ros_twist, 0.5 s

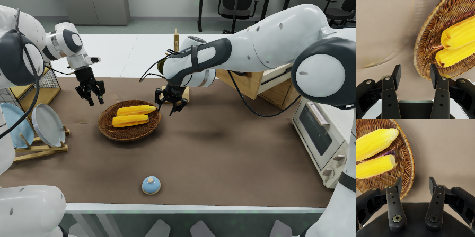R 512 76 98, 0 36 -93, -12 -93 -36, 52. L 575 400 93, -35 -27 -90, -12 -94 32, 51. Camera -191 6 671, 75 1 -66, 2 -100 0

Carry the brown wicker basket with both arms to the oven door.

right_twist: {linear: {x: 0.000, y: -0.001, z: -0.001}, angular: {x: 0.00, y: 0.00, z: 0.00}}
right_gripper: {position: 0.052}
left_twist: {linear: {x: 0.000, y: -0.001, z: 0.000}, angular: {x: 0.00, y: 0.00, z: 0.00}}
left_gripper: {position: 0.052}
